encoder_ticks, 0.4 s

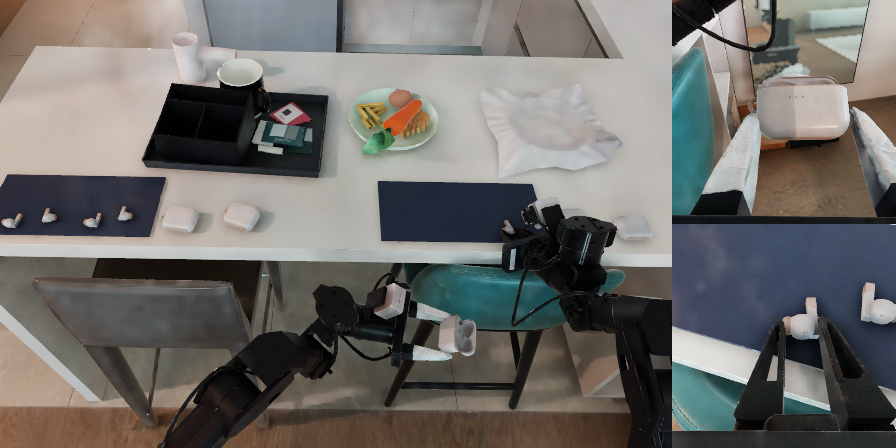R joints -1 135 -76 -30 19 -9, 576 -286 14, 85 32 -43, 35 -93 0, 23. L joints -39 167 -101 -79 -57 -15, 369 -156 5, -15 -98 10, -99 15 0, 60. Camera 5 15 751, 61 2 -79, 6 -100 2
2036,3581,1180,1712,2270,1942,23,1602,3949,894,1148,1394,1873,60

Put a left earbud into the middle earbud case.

2036,3566,1171,1728,2269,1942,0,1602,3949,894,1148,1394,1873,19
